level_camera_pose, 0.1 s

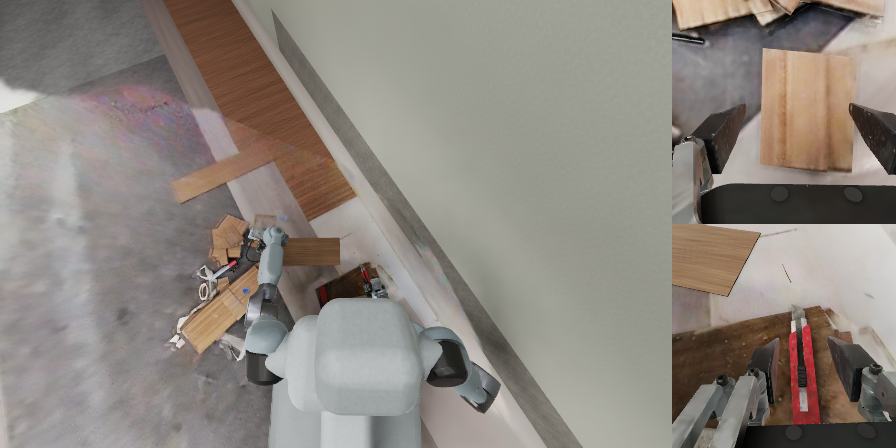R 166 1396 221, -22 70 68, 95 -1 31, 41. L -407 1441 425, -47 86 18, 26 -6 96, 81. Camera 1481, 0 94 34, 100 0 0
R542849305478570568595499531041 L398860356453586518526494596081

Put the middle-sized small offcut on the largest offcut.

R542849305478570568595500531041 L398862356453586519529495596080
